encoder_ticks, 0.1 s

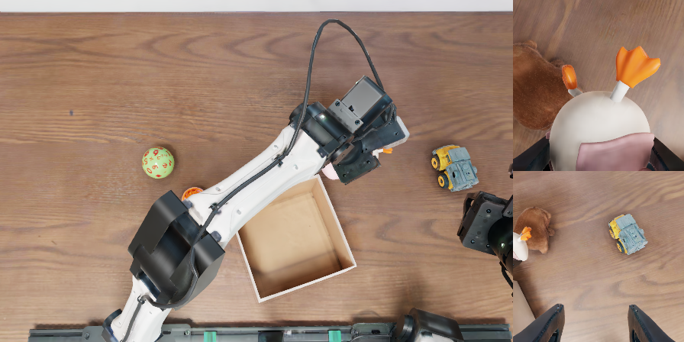R joints -16 47 70 -73 -3 2, 190 -294 289, 64 -13 -76, -28 -96 -7, 42. L joints -50 121 107 -49 12 17, 319 -160 144, 16 -46 -87, -93 -37 3, 48. Camera 34 34 879, 33 -1 -94, -1 -100 1
1861,2584,2847,1217,2010,2076,42,1481,3423,3268,1494,2180,2238,48

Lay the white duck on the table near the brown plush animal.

1861,2584,2847,1217,2010,2076,40,1437,3500,3331,1508,2140,2190,4
